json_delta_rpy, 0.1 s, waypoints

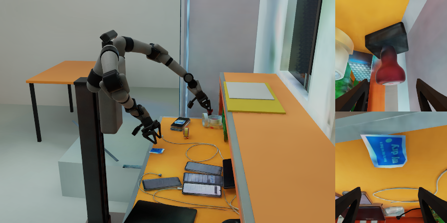R 263 -126 70, 50 -10 -86, 20 98 0, 73. L 542 373 85, 55 12 -83, -21 98 0, 60. Camera 482 -1755 828, -9 93 -34, 100 10 0

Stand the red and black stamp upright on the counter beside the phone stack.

{"right": {"position": {"x": 0.6, "y": 0.4, "z": 0.6}, "rotation": {"roll": 0.3, "pitch": 0.6, "yaw": 0.2}, "grip": 0.82}, "left": {"position": {"x": 0.9, "y": -2.7, "z": -8.0}, "rotation": {"roll": -0.2, "pitch": 0.9, "yaw": -0.5}}}
